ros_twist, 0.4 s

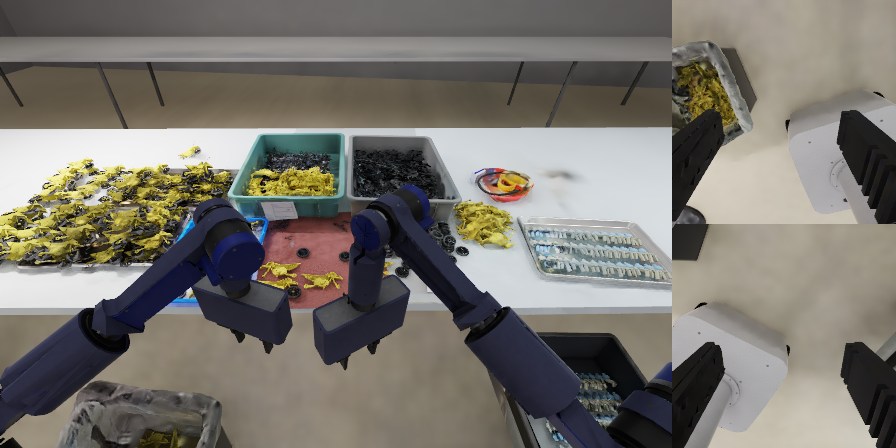R 619 -38 120, -1 1 -100, 50 -87 -1, 51. L 641 149 124, 1 -1 -100, -35 -94 0, 51. Base. Camera 326 0 653, 78 0 -63, 1 -100 0

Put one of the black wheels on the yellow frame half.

right_twist: {linear: {x: 0.000, y: 0.000, z: 0.000}, angular: {x: 0.00, y: 0.00, z: 0.00}}
right_gripper: {position: 0.050}
left_twist: {linear: {x: 0.000, y: 0.000, z: 0.000}, angular: {x: 0.00, y: 0.00, z: 0.00}}
left_gripper: {position: 0.050}
cmd_vel: {linear: {x: 0.048, y: 0.002}, angular: {z: 0.000}}
